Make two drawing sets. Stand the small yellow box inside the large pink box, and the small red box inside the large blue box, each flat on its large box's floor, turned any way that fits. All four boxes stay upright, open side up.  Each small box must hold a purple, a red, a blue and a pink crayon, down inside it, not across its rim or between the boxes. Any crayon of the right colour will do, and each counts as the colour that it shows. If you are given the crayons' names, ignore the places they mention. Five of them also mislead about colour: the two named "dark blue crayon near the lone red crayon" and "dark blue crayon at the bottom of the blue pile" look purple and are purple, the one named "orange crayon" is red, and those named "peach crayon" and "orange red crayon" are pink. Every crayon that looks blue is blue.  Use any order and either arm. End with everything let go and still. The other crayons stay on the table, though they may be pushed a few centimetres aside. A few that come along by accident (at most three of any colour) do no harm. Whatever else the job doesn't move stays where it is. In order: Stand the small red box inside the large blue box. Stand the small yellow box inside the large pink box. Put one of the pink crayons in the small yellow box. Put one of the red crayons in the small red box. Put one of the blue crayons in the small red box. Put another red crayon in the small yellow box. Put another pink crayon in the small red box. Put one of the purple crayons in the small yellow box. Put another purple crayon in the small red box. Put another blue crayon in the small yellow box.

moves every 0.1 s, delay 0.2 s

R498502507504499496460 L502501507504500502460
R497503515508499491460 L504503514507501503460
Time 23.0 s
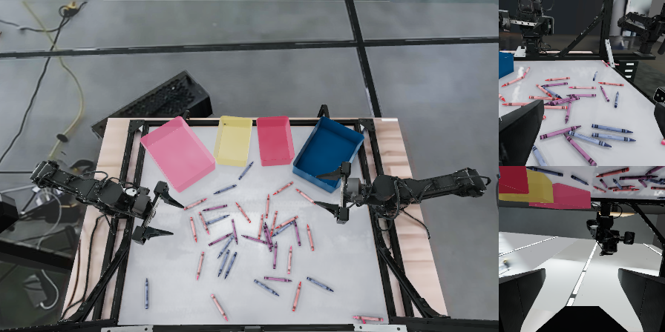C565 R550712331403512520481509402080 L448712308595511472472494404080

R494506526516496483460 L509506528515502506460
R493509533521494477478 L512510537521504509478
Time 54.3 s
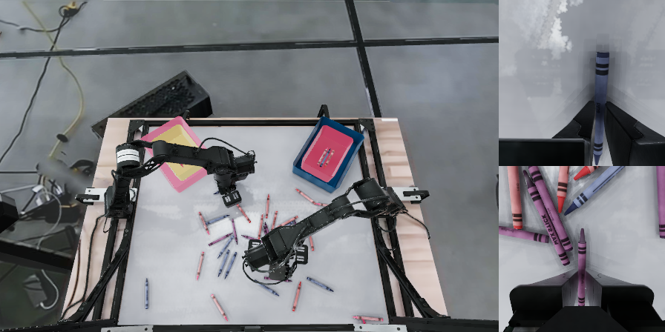C565 R522758286498600501600502491007 L478758349499600500538501408006

R504487507 L498484502
R508473515 L496468503
R516469533500503500495 L487453512500501500494
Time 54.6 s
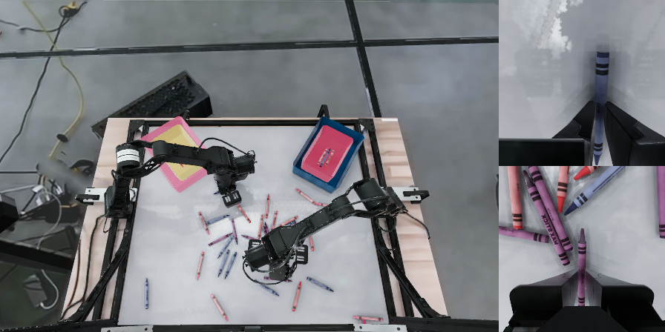C565 R522757286498600501600502491007 L478757349499600501538501408006

R523472547500505500495 L478449520501503500494
R527480555500507500495 L472460527501518499494
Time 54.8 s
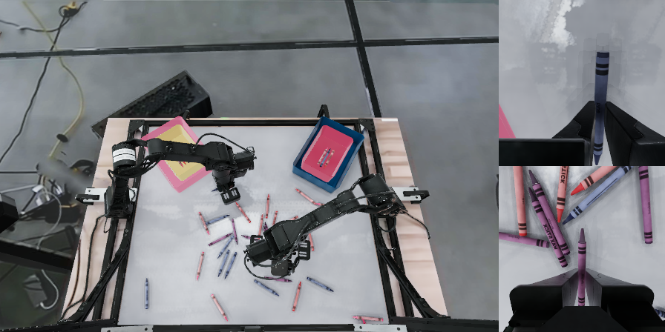C565 R526750292499600502599501490007 L476748351498600500538501407006

R529483556500508501495 L470472529501532499494
R530486557500509501495 L469484529501539500494
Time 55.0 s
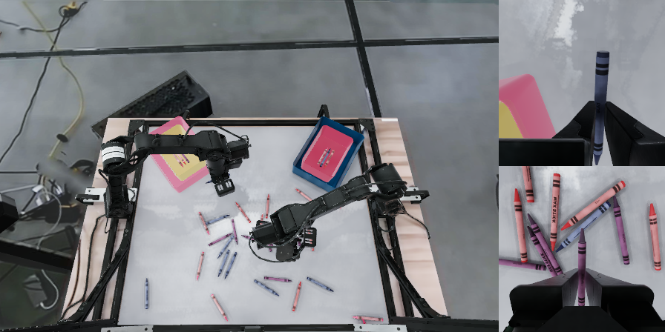C565 R531746303499600502599501485007 L470739357498600501531502405006

R530486558500508500495 L470489529501538500494
R529486558500508500495 L470492528501537501494
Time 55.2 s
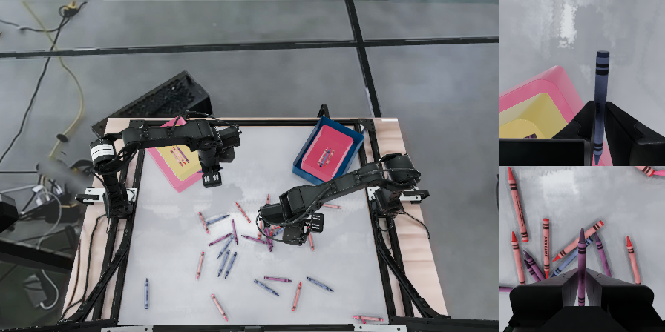C565 R538742318499600502597501477007 L462735364498600502496502400006

R529486557500509500495 L472493528502538500494
R529486557500510501495 L471496527501538500494
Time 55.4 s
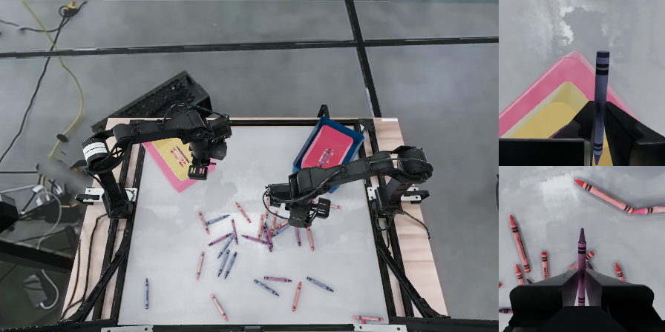C565 R543740326499600502596501473007 L458734368498600502477501403006

R529486558500509501495 L470500528501538500494
R529485558500509501495 L470512529501536500494
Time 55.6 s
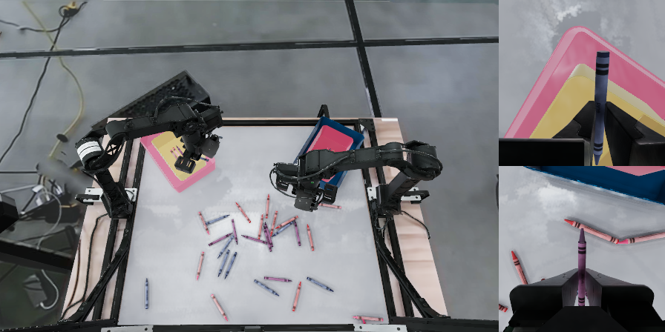C565 R549737338500600502594501466007 L452733373499600502452501412006

R530485558501509500495 L471522529501535500494
R529488558501508500495 L480532522501520500494
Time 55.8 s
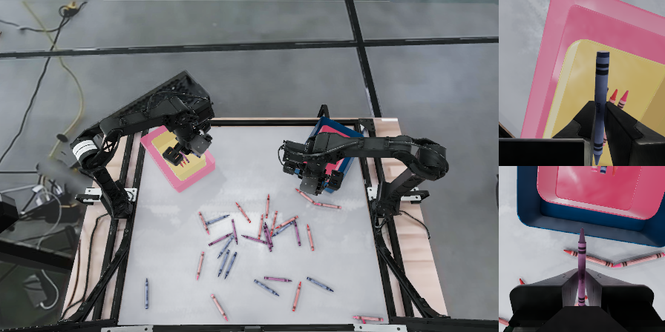C565 R554734350499600501592501461007 L445735379499600502431501427006

R529492558501507500495 L488537514501507500494
R524512551500507501495 L496533506
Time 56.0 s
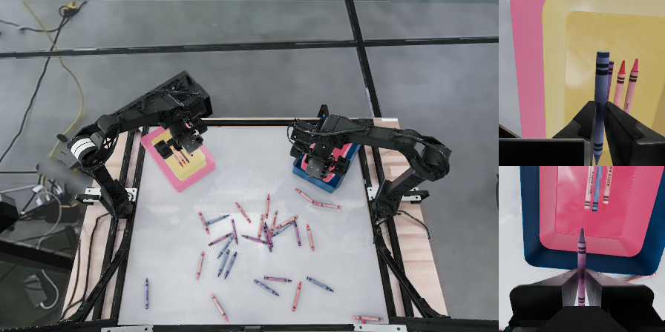C565 R561732361500600501589501455007 L440741384500600502419501442006

R520530544500506501495 L499526503
R512541527 L501514501500500499514
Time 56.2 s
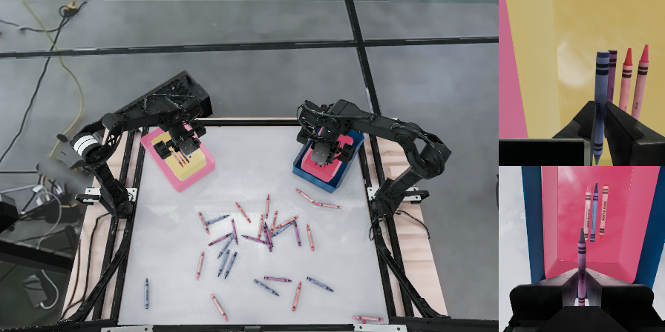C565 R567735374500600501586501450007 L439750385499600502420501440006

R505542515 L500505500500500499510
R500535505 L501499501501500499508
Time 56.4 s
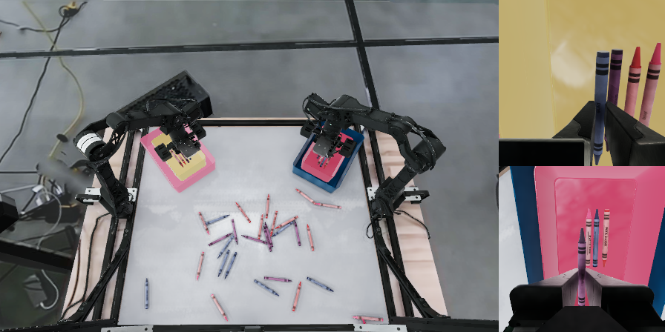C565 R569742378499600501585501448007 L439753385499600502420501440008

R499527501 L502499500
R498513501501500500514 L502499499
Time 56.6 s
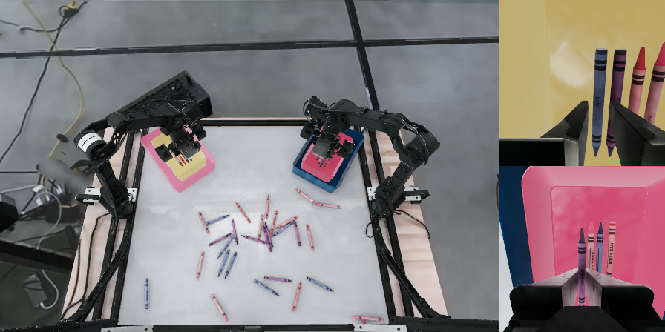C565 R569750380499600501586501449007 L439753385500600502420501440016

R498505501501500500511 L502498500
R499500501501500501508 L501498500
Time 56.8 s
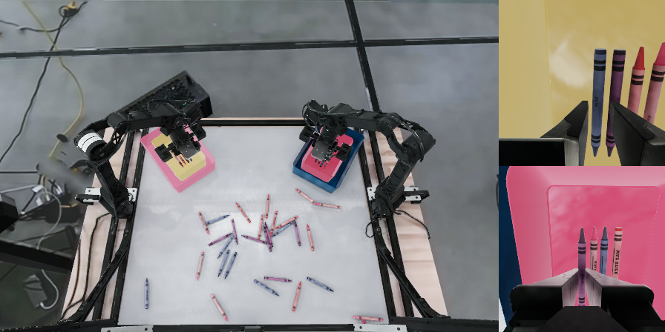C565 R569753379500600501586501449008 L439753385500600503420501440016

hold
hold
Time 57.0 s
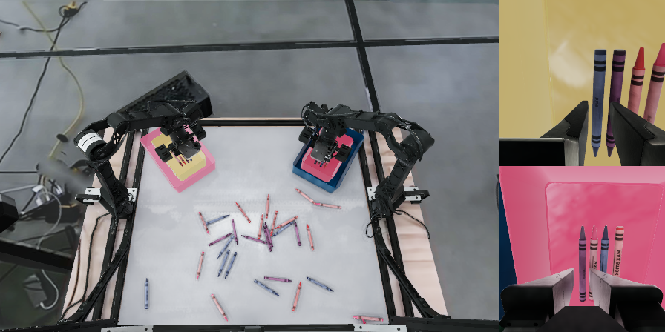C565 R569754379499600501586501449016 L439753385500600503420501440016

R499499501
hold
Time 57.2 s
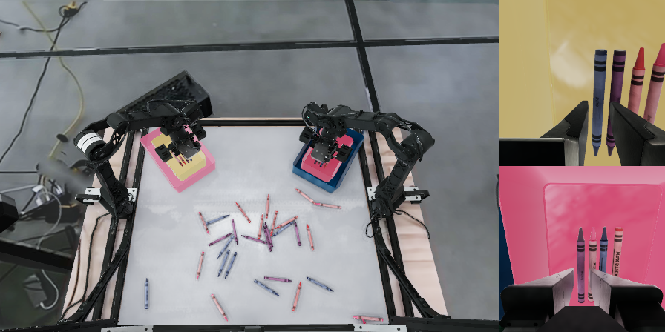C565 R569754379499600501586501449016 L439753385500600503420502440016

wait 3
R500485500 L500486500
R501471499 L499473499
R503456497500500500524 L498457497500500500524
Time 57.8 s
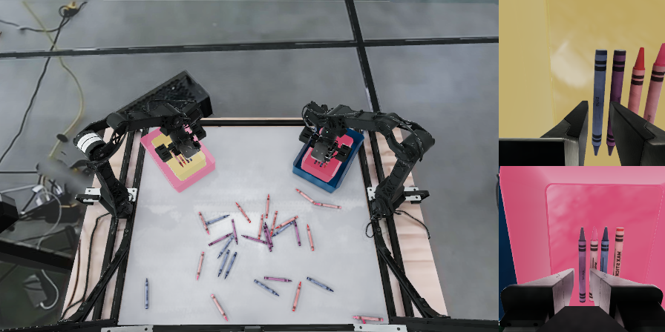C565 R569752380498600503586503449016 L439751386501600503420503440016

R505450494500500500524 L496451495500500500524
R507452491500500500515 L493452492500500500515
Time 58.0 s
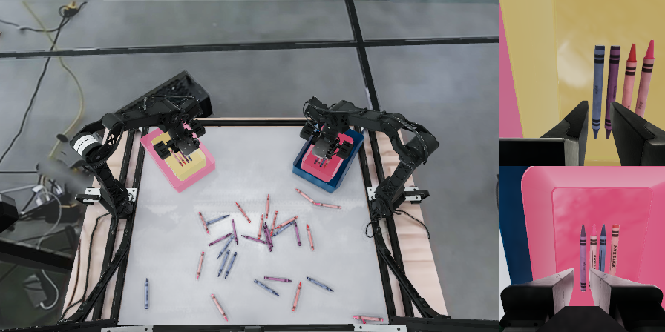C565 R570743379499600502586502448025 L439743385500600503420502440025

R509458489 L490458489
R510467488 L489469488
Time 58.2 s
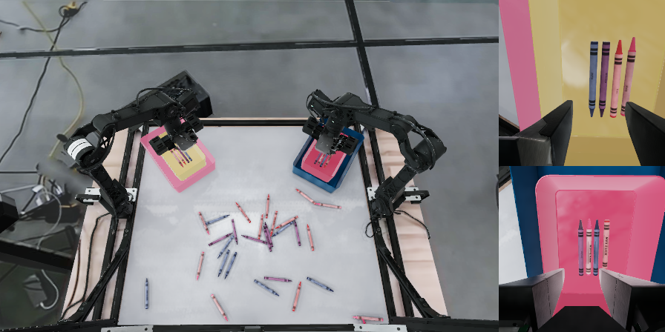C565 R571731377499600502586502448040 L437731383500600503420502440039

R510475488 L490476488
R506488492 L494488493
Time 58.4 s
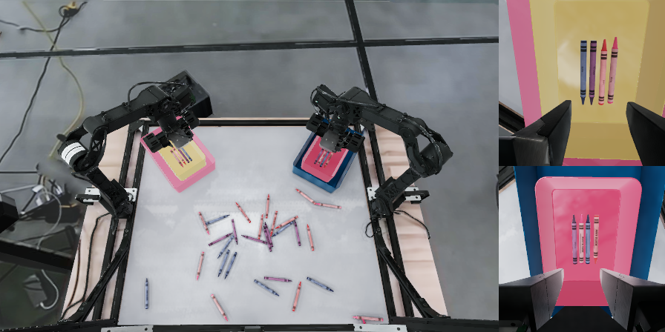C565 R573726375499600502586502448040 L435726381500600503420502440039

R502496498 L498495498
hold
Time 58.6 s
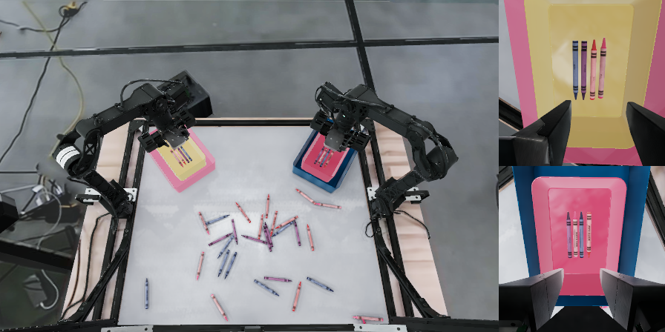C565 R574723373499600502586502448040 L434722380500600503420502440039

hold
hold
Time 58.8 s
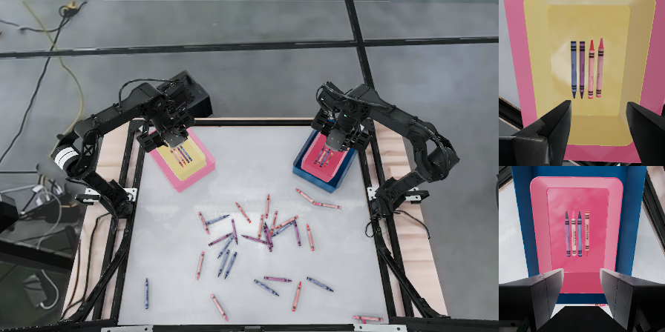C565 R574723373499600502586502448040 L434722380500600503420502440039

hold
hold
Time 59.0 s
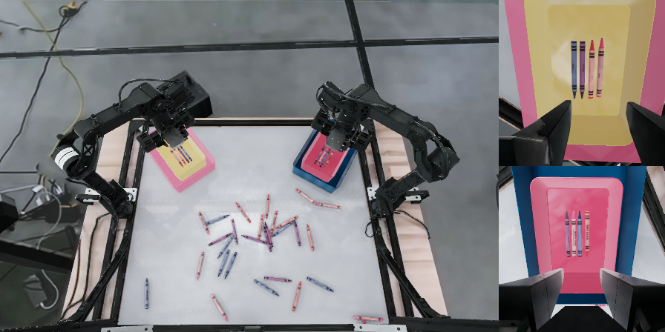C565 R574723373499600502586502448040 L434722380500600503420502440039

hold
hold
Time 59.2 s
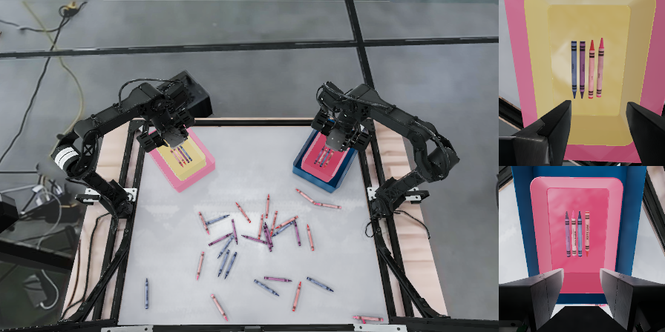C565 R574723373499600502586502448040 L434722380500600503420502440039

hold
hold
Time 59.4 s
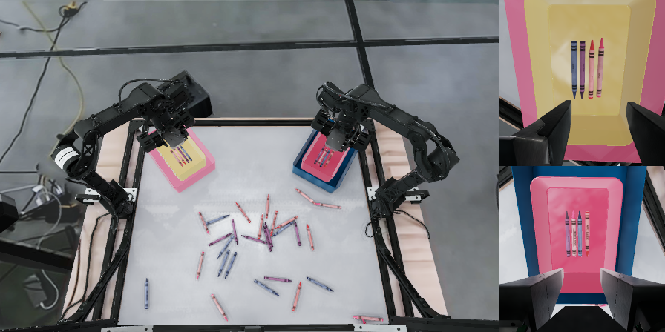C565 R574723373499600502586502448040 L434722380500600503420502440039

hold
hold
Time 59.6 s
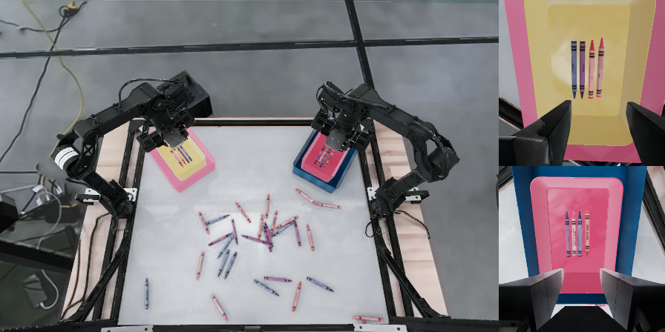C565 R574723373499600502586502448040 L434722380500600503420502440039

hold
hold
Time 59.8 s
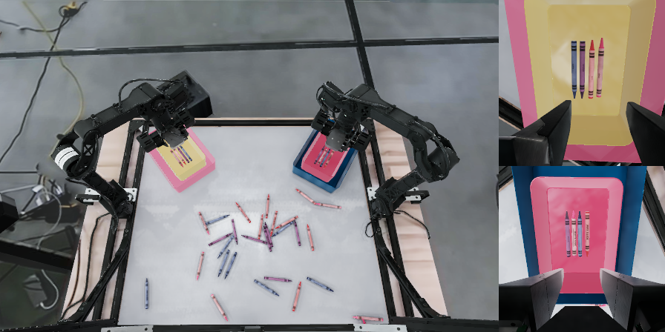C565 R574723373499600502586502448040 L434722380500600503420502440039

done
